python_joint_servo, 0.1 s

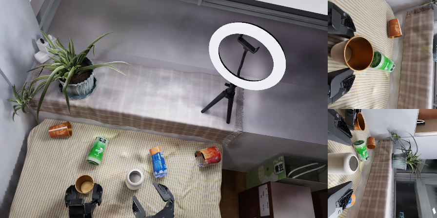R joints 15 -31 38 -94 -12 -26 0, 343 -25 137, 76 65 -9, 65 -76 0, 82. L joints 25 29 -30 -107 28 -2 42, 340 207 51, 85 15 -50, 18 -98 0, 65. Camera 167 24 1144, 47 -8 -88, 11 -98 15
right.servo_j([0.257, -0.536, 0.657, -1.637, -0.203, -0.452, -0.002])
right.gripper.move(0.082)
left.servo_j([0.437, 0.501, -0.522, -1.868, 0.490, -0.042, 0.732])
left.gripper.move(0.065)

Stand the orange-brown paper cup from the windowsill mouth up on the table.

left.servo_j([0.430, 0.492, -0.525, -1.846, 0.487, -0.054, 0.724])
left.gripper.move(0.063)
